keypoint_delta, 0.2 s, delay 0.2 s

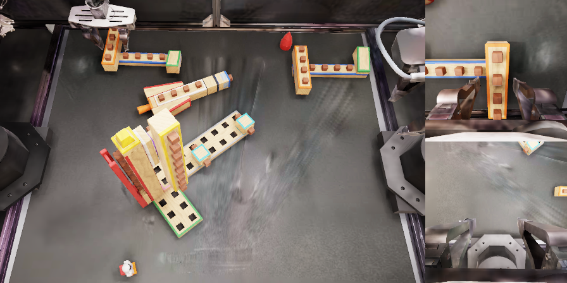R 283 441 245, -31 95 0, 0 0 100, 54. L -255 692 585, 1 100 1, -100 1 5, 53. Camera 729, 0 91 41, 100 0 0

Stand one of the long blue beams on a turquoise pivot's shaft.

R500500500500500496500500505 L501505500493500498502501497
